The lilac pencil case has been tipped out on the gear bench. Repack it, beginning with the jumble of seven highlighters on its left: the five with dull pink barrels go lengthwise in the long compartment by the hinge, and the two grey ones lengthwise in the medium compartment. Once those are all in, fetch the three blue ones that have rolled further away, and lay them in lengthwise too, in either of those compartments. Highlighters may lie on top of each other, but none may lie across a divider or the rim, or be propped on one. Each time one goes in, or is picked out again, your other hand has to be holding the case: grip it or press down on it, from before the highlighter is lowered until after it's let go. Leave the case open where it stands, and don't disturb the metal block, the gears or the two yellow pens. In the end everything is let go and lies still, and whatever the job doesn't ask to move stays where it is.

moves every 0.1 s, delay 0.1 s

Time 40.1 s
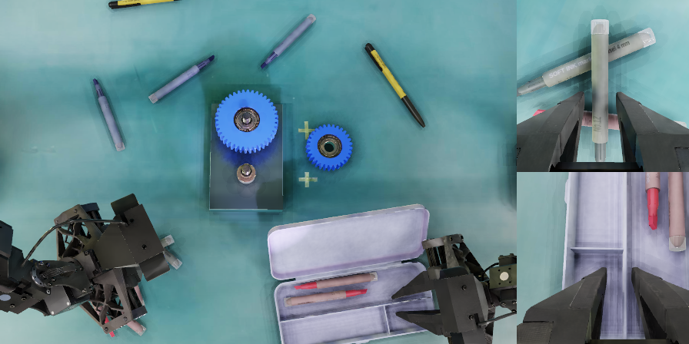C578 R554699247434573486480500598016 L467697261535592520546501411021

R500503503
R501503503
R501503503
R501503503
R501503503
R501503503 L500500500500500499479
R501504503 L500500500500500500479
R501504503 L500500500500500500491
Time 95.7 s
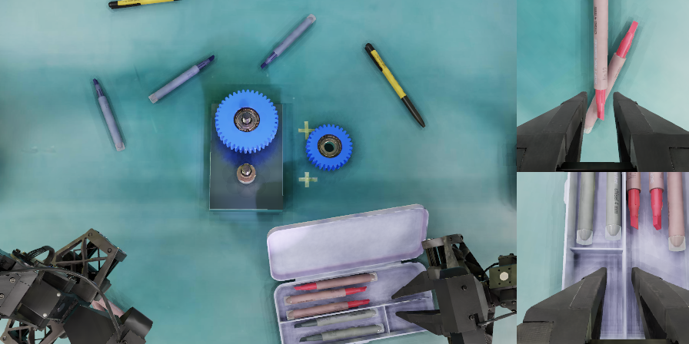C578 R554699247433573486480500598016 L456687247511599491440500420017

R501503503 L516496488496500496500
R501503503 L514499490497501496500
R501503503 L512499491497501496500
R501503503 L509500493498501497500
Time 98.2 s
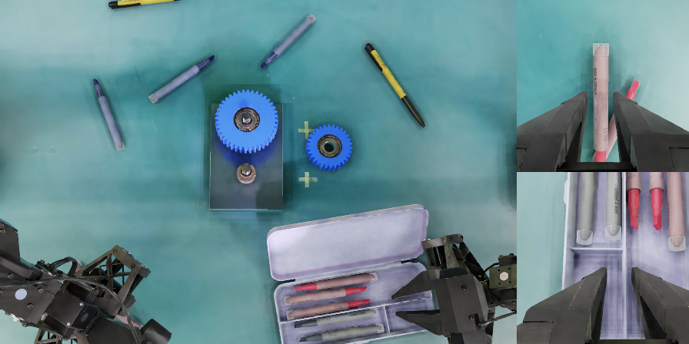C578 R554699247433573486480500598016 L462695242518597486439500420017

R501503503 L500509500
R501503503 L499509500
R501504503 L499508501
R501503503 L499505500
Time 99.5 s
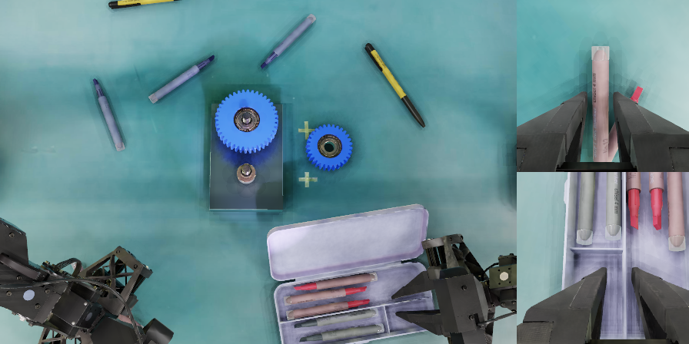C578 R554699247433573486480500598016 L462699242518597486439500420017

R501503503 L499501501500500500483
R501503503 L500500500500500500491
R501503503 L499500500500500500491
R501503503 L500500500500500500491
R501503503 L500487500
R501503503 L499475500
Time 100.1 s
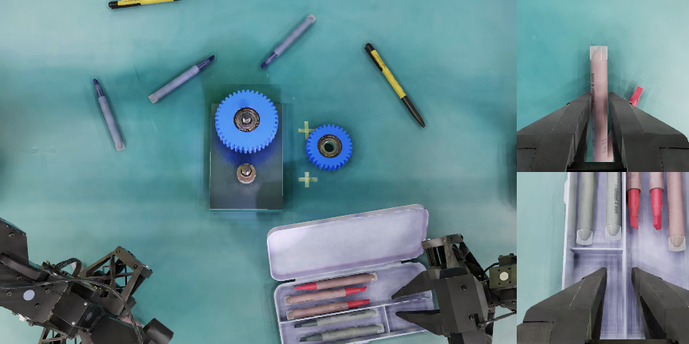C578 R554699247433573486480500598016 L462699242517598486439500421010

R501503503 L502463499
R501504504 L506457497498499498491
R501503503 L506469496498499497491
R501503503 L506481497498499497491
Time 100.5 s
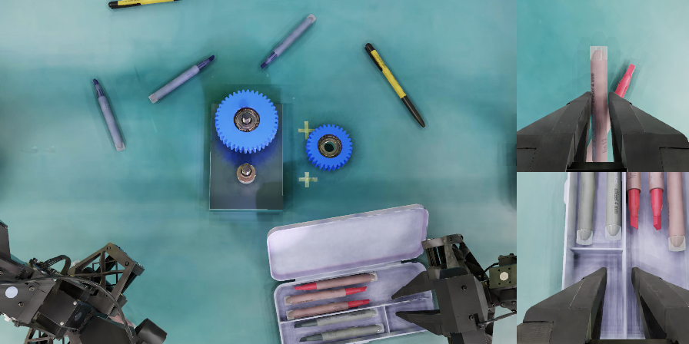C578 R554699247433573486480500598016 L461689243516598487439499421010

R501503503 L507489497
R501503503 L506490497
R501504503 L507490496
R501504504 L506491496
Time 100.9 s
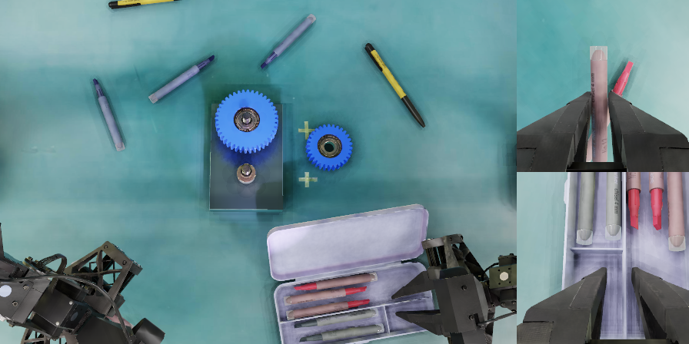C578 R554699247433573486480500598016 L461688243516598486439499421010

R502504503 L505493497
R501503503 L503496499
R501503503 L502498499
R501503503 L501499500
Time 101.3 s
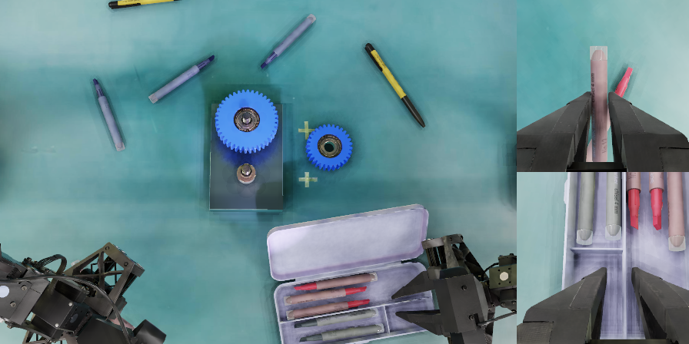C578 R554699247433573486480500598016 L462687242518597486440499420010

R501503503
R501503503
R501504503
R501503503 L514493502501497500491
R501503503 L527486504501494499491
R501503503 L524490504501494500491
R501503503 L527497507502493500491
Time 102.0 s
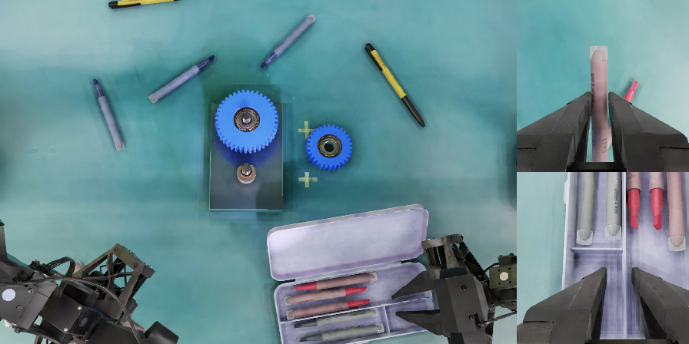C578 R554699247433573486480500598016 L468682242521597486443500418010

R501504503 L533501507502492500491
R501503503 L539501508502491500491
R501503503 L542502509502490500491
R501503503 L543502510502489499491
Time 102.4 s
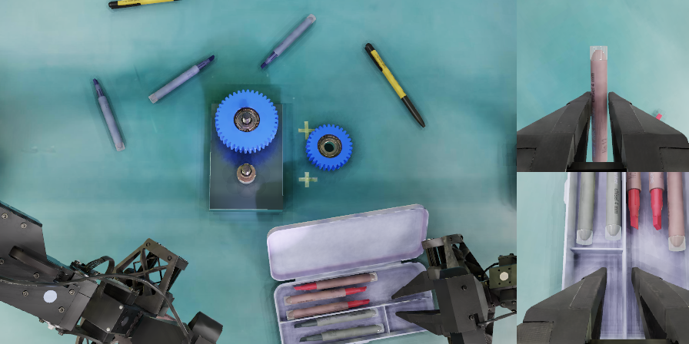C578 R554699247433573486480500598016 L481681243523597490451503413010

R501503503 L542503509502490499491
R501503503 L542503509502490499491
R501503503 L542502508502489499491
R501503503 L541502509502489499491
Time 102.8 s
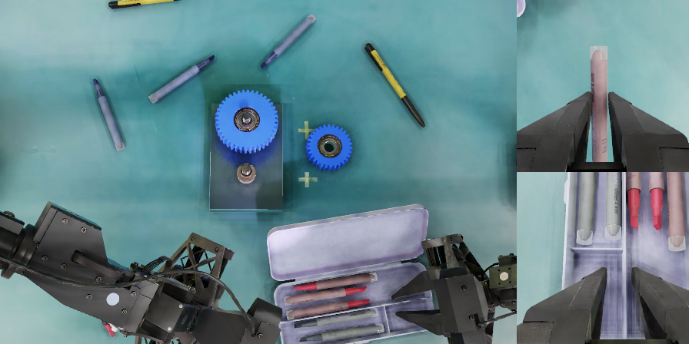C578 R554699247433573486480500598016 L496681245526596495463505407010

R501503503 L542501509502488498491
R501503503 L542502509502488498491
R501504503 L537500509502489498491
R501504504 L538499510502488498491
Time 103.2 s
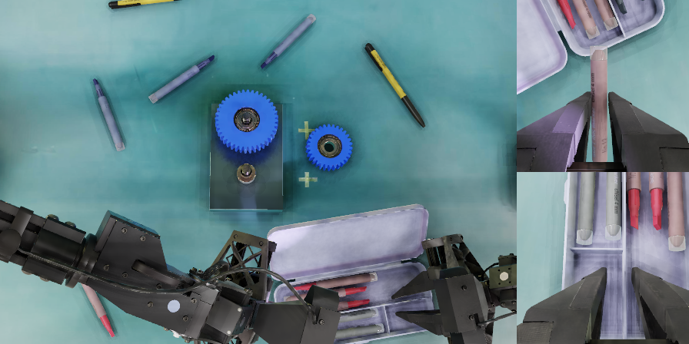C578 R554699247433573486480500598016 L510681247529596500476508403010

R501504503 L540499510503487498491
R501503503 L531500508502490498491
R501503503 L530500509502489498491
R501503503 L534498509502486497491
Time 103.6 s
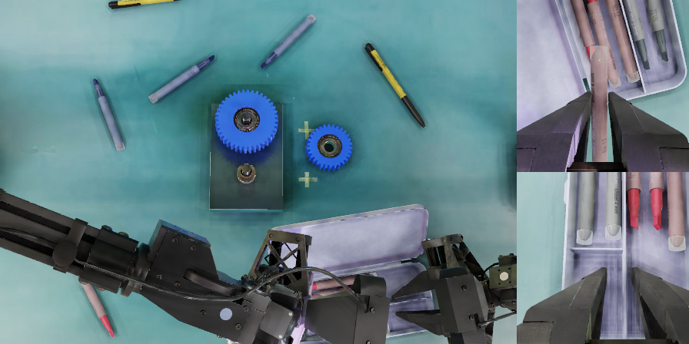C578 R554699247433573486480500598016 L521681249531595507490510401010

R501503503 L536498509503484497491
R501504503 L535499510503484497491
R501503503 L532506509503487497491
R501503503 L530512509502489498491
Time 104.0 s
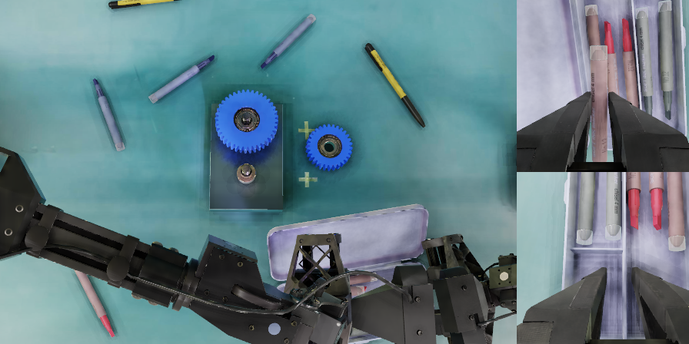C578 R554699247433573486480500598016 L533682250532594515509513401010

R501504503 L520509508502493499491
R501503503 L510512507501496499491
R501503503 L505512505
R501503503 L503515503
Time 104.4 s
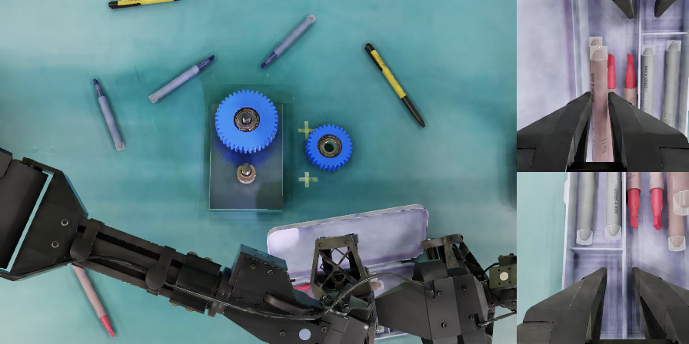C578 R554699247433573486480500598016 L538686251532593517514513402010

R501503503 L501517505
R501503503 L500515505
R501503503 L500510504
R501503503 L499509504
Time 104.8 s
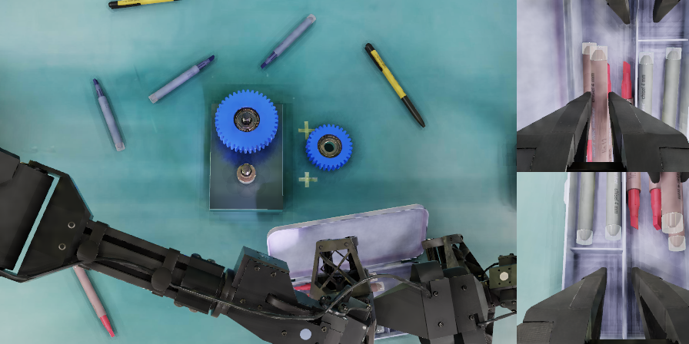C578 R554699247433573486480500598016 L539691251532593517515513402010

R501503503 L499509505
R501503503 L499509504
R501503503 L498510504
R501503503 L499508504
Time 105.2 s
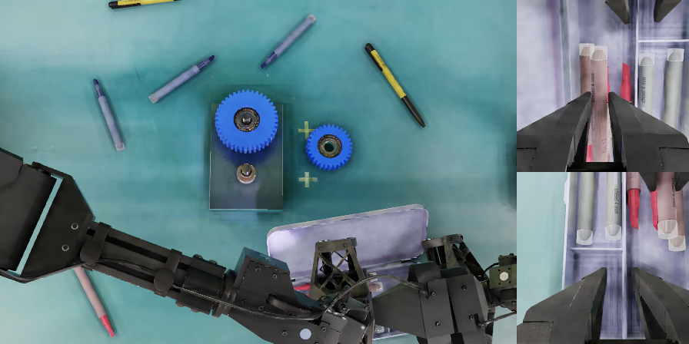C578 R554699247433573486480500598016 L539693251533593517515513402010

R501503503 L499506505
R501503503 L499504505
R501503503 L498503504
R501503503 L499502504
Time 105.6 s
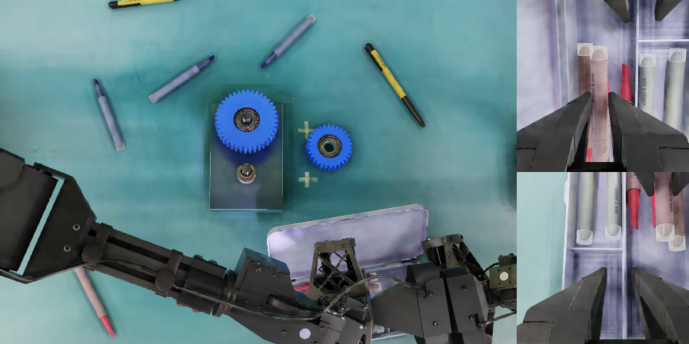C578 R554699247433573486480500598016 L539695251532593517515513402010

R501503503 L498502504
R501503503 L499501504
R501503503 L499501503
R501503503 L500500503
R501503503 L500500502
R501503503
R501503503
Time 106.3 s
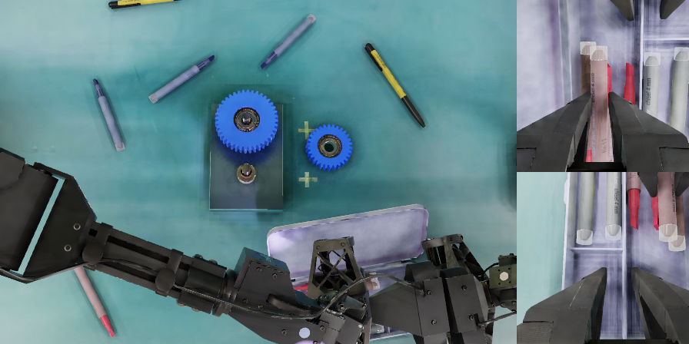C578 R554699247433573486480500598016 L538695251532593518515514402010

R501503503
R501503503
R501503503
R501503503 L500500500500500500514
R501503503 L500498500500500500507
R501503503
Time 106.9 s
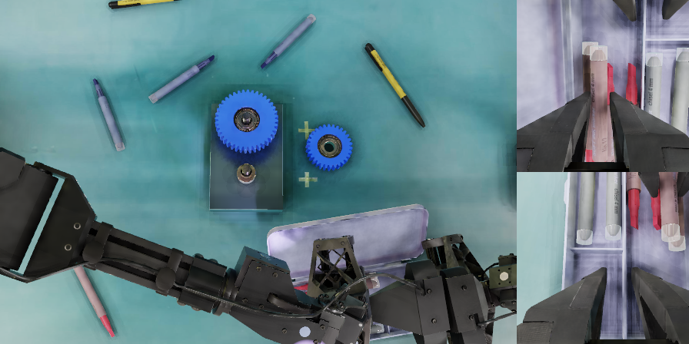C578 R554699247433573486480500598016 L538695252532593518515514402018

R501503503
R501503503
R501503503
R501503503
R501503503 L500483499500501500500
R501503503 L499465499500503500500
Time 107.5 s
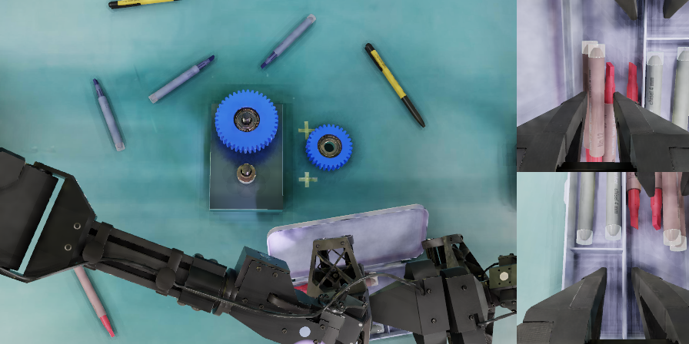C578 R554699247433573486480500598016 L538695252530593519515515402017

R501503503 L491457498499509500500
R501503503 L483453497498515500500
R501503503 L476465497498518500500
R501503503 L472481496498520501500
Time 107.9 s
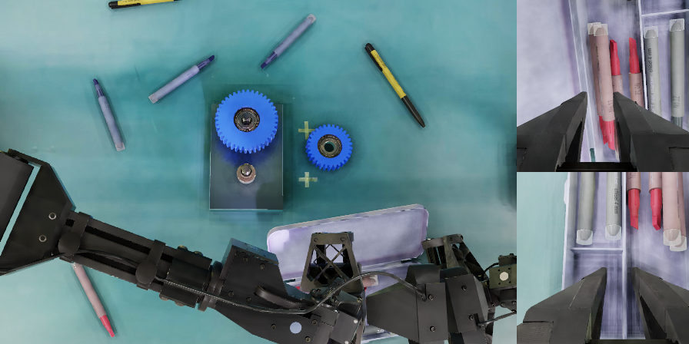C578 R554699247433573486480500598016 L532684251530594514500515401017

R501503503 L467491497498521502500
R501503503 L464493497497521503500
R501503503 L461493496497520503500
R501503503 L459495497498519503500
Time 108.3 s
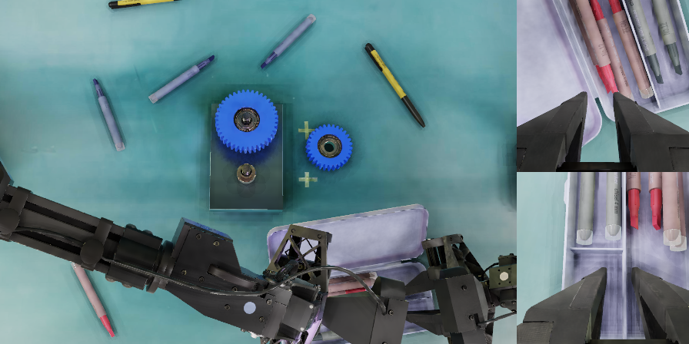C578 R554699247433573486480500598016 L520683250528596504474512404017

R501503503 L471496496498513501500
R501503503 L470497496498512501500
R501503503 L465499495498515502500
R501503503 L466498494498514502500
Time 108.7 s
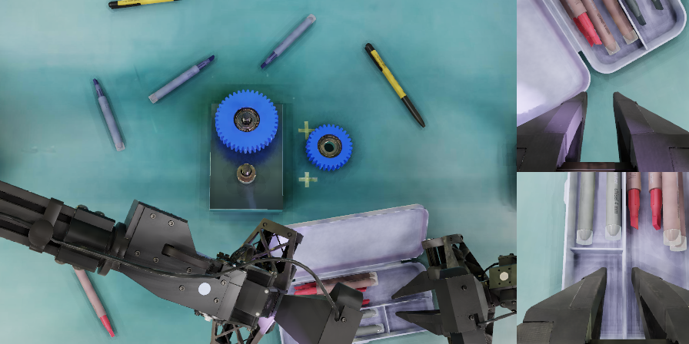C578 R554699247433573486480500598016 L508682251526597498457509410017

R501503503 L464499494498513502500
R501503503 L461500492498514502500
R501503503 L459500491499515502500
R501503503 L458500491499514502500
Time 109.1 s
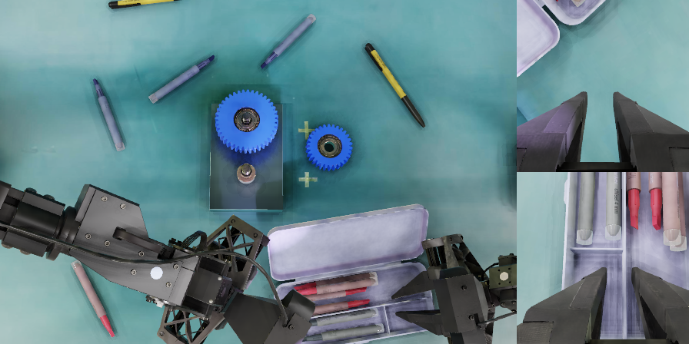C578 R554699247433573486480500598016 L496682250523597493443507418017

R501504504 L456502492498514503500
R501503503 L457502493498513503500
R501503503 L456503493498513503500
R501503503 L455505493499513503500
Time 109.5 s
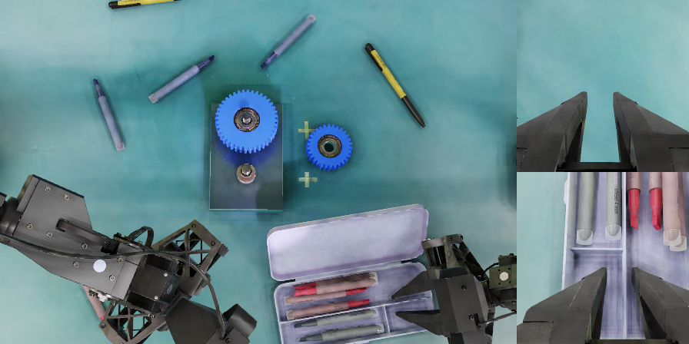C578 R554699247433573486480500598016 L482681249519598489431505428017

R501503503 L455504493499513503500
R501503503 L455505493499512503500
R501503503 L455506494499511503500
R501503503 L458506494499511503500
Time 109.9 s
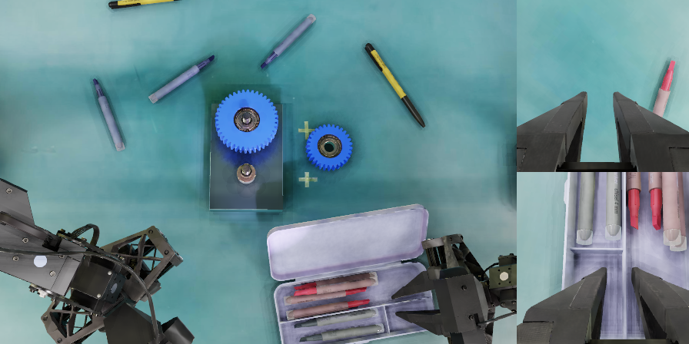C578 R554699247433573486480500598016 L467681248515598485422503438017

R501503503 L470506496499508503500
R501503503 L477511496500506503500
R501503503 L479515496500506503500
R501503503 L480517496500506503500
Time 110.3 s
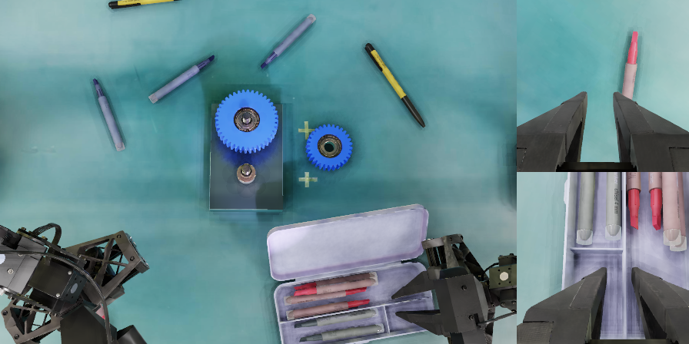C578 R554699247433573486480500598016 L459683248512598484417501444017

R501503503 L481515496499506503500
R501503503 L485513497500505502500
R501503503 L489513497500503502500
R501503503 L491514497500503502500
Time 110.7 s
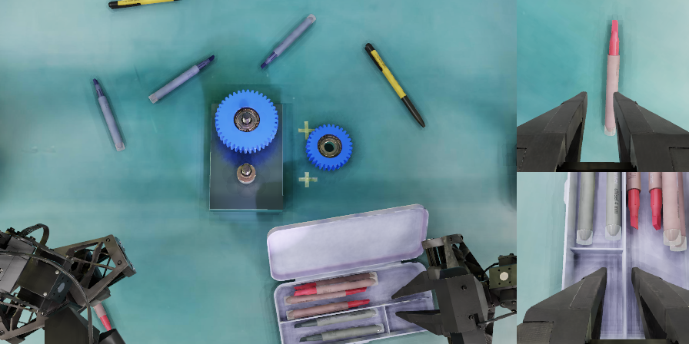C578 R554699247433573486480500598016 L455685247511598483415501448017

R501503503 L493515498500502502500
R501503503 L493516499500502503500
R501503503 L493518498501502503500
R501503502 L493516499501502504500
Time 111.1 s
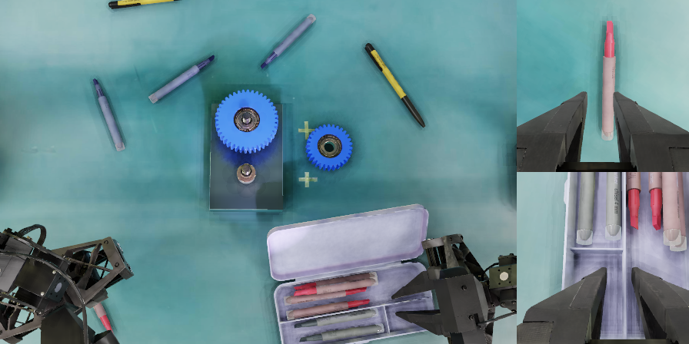C578 R554699247433573486480500598016 L455687247512598482414501449017

R501503503 L494513499501501503500
R501504503 L493511499501501503500
R501503503 L494510499501501503500
R501503503 L494511499501501504500
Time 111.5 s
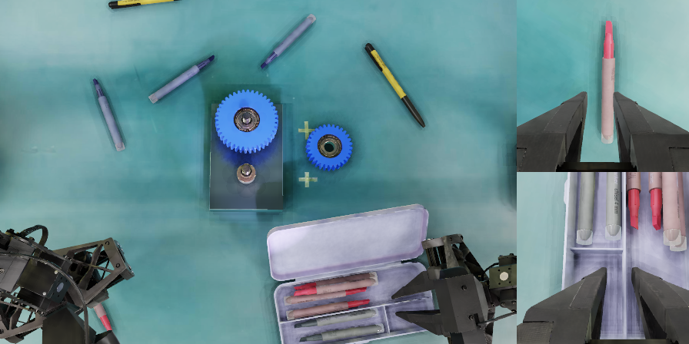C578 R554699247433573486480500598016 L455688247512598482414501449017

R501503503 L494510499501501503500
R501503503 L495507499
R501503504 L497504499
R501503503 L498503499
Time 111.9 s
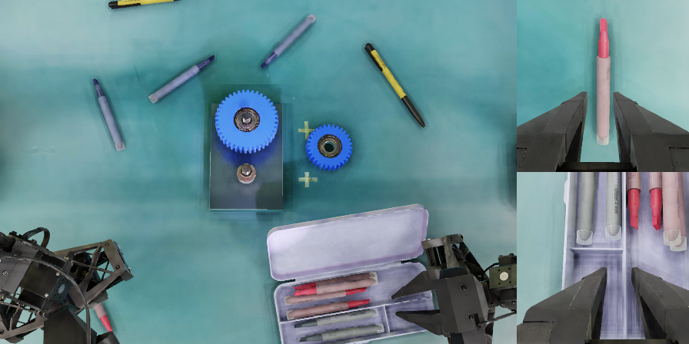C578 R554699247433573486480500598016 L453690247509598482413499450017

R501503503 L499502500
R501503503
R501503503
R501503503
R501503503 L499507500500500500505
R501503503 L499513500500500500505
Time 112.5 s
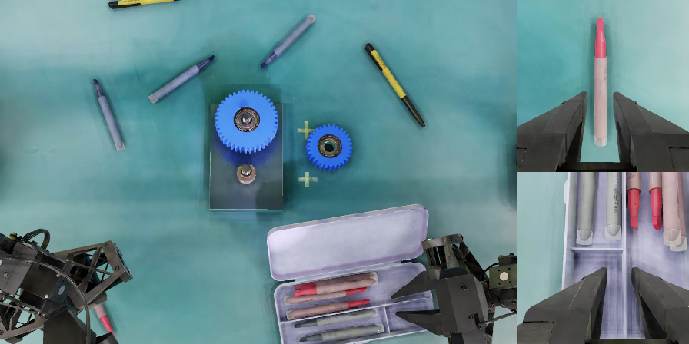C578 R554699247433573486480500598016 L453691246509598482413499450018

R501504503 L499512501
R501503503 L500510500
R501503503 L499510500
R501503503 L500510500
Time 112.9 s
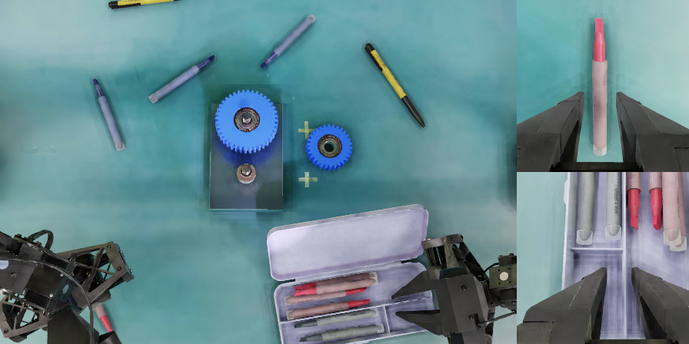C578 R554699247433573486480500598016 L453695247509598482413499450021

R501503503 L499509501
R501503503 L500508500
R501503503 L500509500
R501503503 L500508500
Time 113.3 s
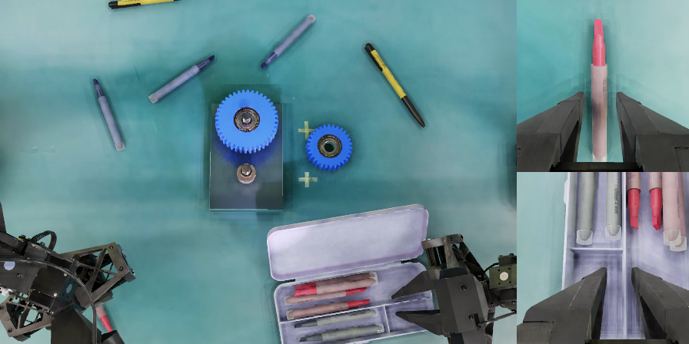C578 R554699247433573486480500598016 L453698247509598482413499450021

R501503503 L500506500
R501503503 L500503500
R501503503 L500502501
R501503503
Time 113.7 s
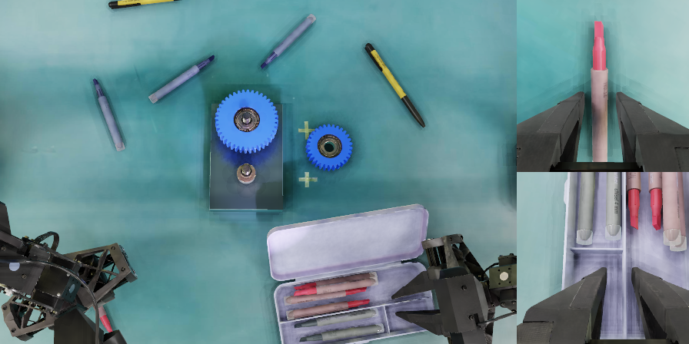C578 R554699247433573486480500598016 L453700246509598482413499450021

R501503503
R501503503
R501503503
R501503503
R501503503 L499502501
R501503503
R501503503 L499501500500499501479
R501503503 L500501500500499500479
R501503503 L499501501500499501491
R501503503 L498501501500499501491
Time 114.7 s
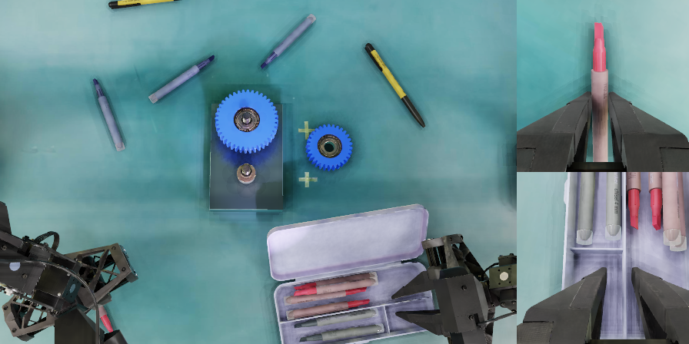C578 R554699247433573486480500598016 L453700246509598482413499450010

R501503503 L499501501500499501491
R501504504 L499488501
R501503503 L499475501
R501503503 L501464499
R501503503 L505458497
R501503503 L506470497
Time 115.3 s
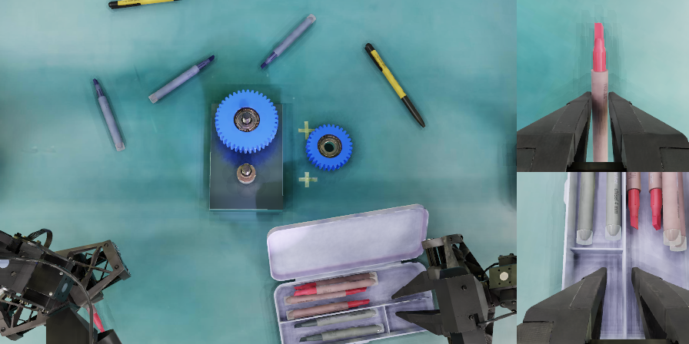C578 R554699247433573486480500598016 L451692247506598483414497450010

R501504503 L507481497499500497491
R501503503 L506490497
R501503504 L506492497
R501503503 L506492497
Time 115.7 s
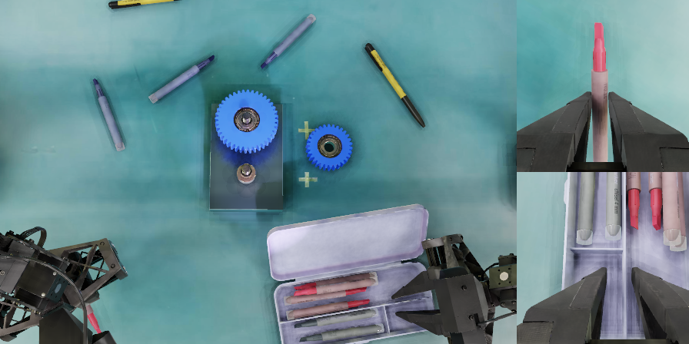C578 R554699247433573486480500598016 L451690247506598483413497450010

R501503503 L506492497
R501503503 L504493497
R500503503 L502496498
R501503503 L501498499
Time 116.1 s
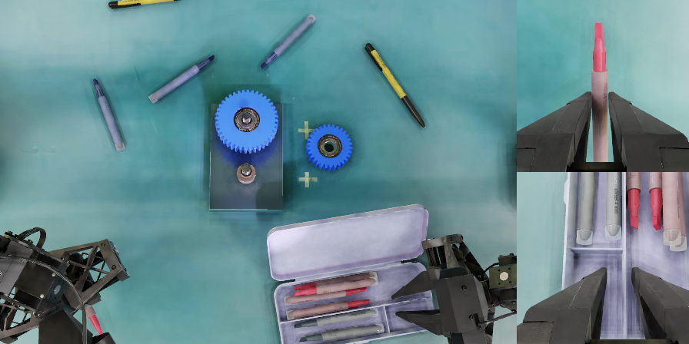C578 R554699247433573486480500598016 L452688247508598483413499450010

R501503503
R501504503
R501503503
R501503503
R501503503 L513491501500495500491
R501503503 L526481501501490500491
R501503503 L537485502501486500491
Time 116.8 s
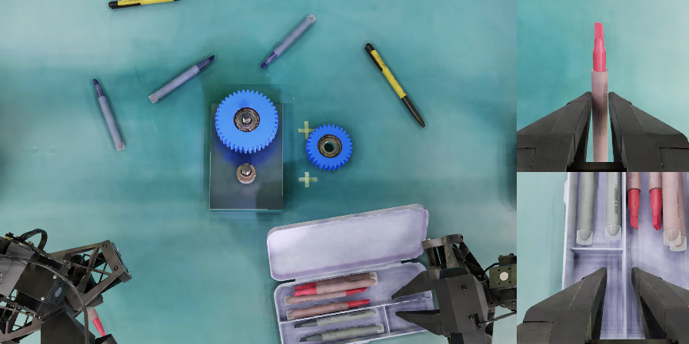C578 R554699247433573486480500598016 L456684246510598483416499446010

R501503503 L541494504501486500491
R501503503 L542499505501486500491
R501504503 L542500505502486500491
R501503503 L544501504502486501491
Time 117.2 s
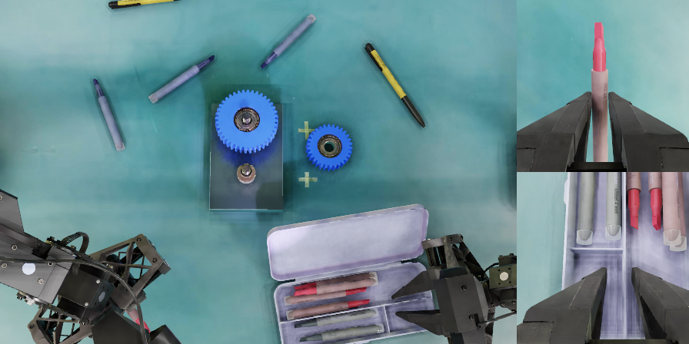C578 R554699247433573486480500598016 L471681246514598486427500432010

R501503503 L543501504501486501491
R501503503 L543501505501485500491
R501504503 L543502505501485500491
R501504503 L540500504501486500491
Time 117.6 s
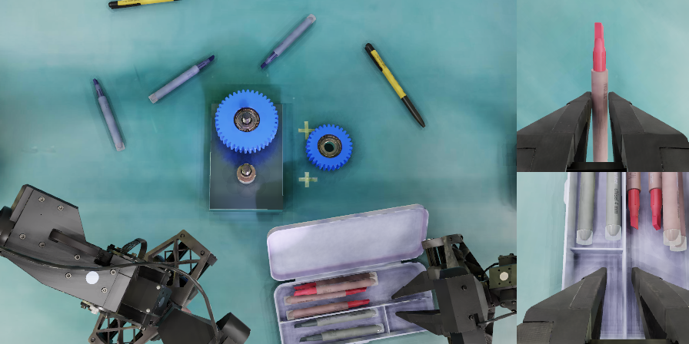C578 R554699247433573486480500598016 L486681246516598489440501420010

R501503503 L539500505502485500491
R501503503 L541500505502484499491
R501503503 L534500505501487499491
R501503503 L536499505501485499491
